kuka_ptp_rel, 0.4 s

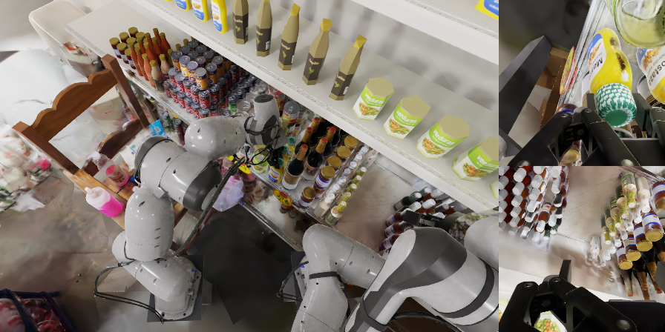R joints -33 -90 -15 -138 -11 76 -22, 39 -431 664, 42 -22 -88, 37 93 -5, 89. L joints -38 23 -1 -111 -24 129 91, 435 -148 263, -23 -24 -94, 90 -42 -11, 44. Camera -127 13 1275, 48 -3 -88, -4 -100 1

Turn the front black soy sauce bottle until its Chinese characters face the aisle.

L: PTP_REL {A1 0.27, A2 -0.53, A3 -0.08, A4 -0.30, A5 -0.23, A6 -0.07, A7 0.34}
L: GRIP(55.4)
